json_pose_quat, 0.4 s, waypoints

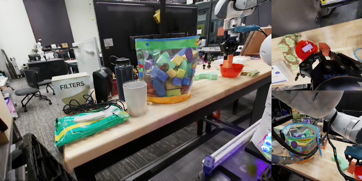R 359 -345 145, 0 -2 -100, 22 98 -2, 29. Camera -81 586 269, 83 -46 -33, -51 -86 -8
{"arm": {"position": [0.359, -0.345, 0.145], "rotation": [0.001, 0.108, 0.994, -0.009], "gripper": 0.029}}

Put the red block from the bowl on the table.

{"arm": {"position": [0.337, -0.314, 0.106], "rotation": [-0.001, 0.211, 0.977, -0.003], "gripper": 0.000}}
